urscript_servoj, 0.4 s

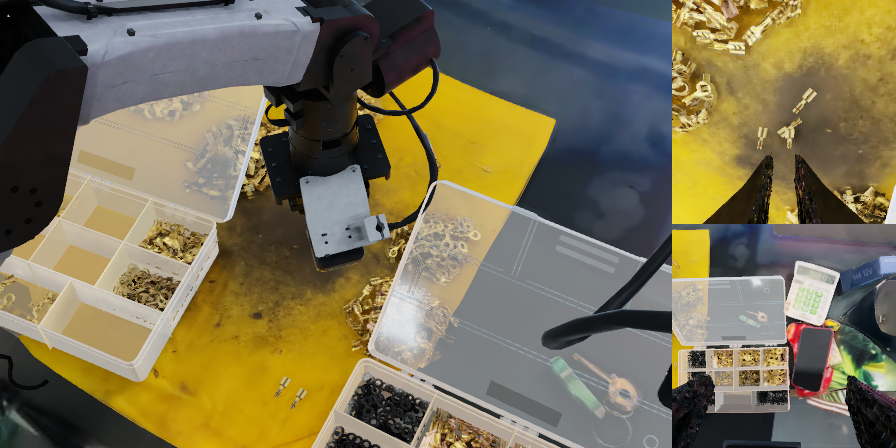R joints -14 78 99 -83 -7 -13, 281 -276 306, 47 1 -88, 1 -100 0, 94. L joints -20 127 101 -63 0 114, 404 87 34, 2 0 -100, -72 69 -1, 18. Camera 18 -161 739, 45 28 -85, 52 -86 -1
servoj([-0.2413, 1.3571, 1.7246, -1.4540, -0.1167, -0.2284]) # right
rq_move(0) # right
servoj([-0.3494, 2.2134, 1.7597, -1.0998, -0.0042, 1.9819]) # left
rq_move(206) # left

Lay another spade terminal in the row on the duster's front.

servoj([-0.3355, 2.2354, 1.7581, -1.0952, -0.0055, 2.0039]) # left
rq_move(204) # left
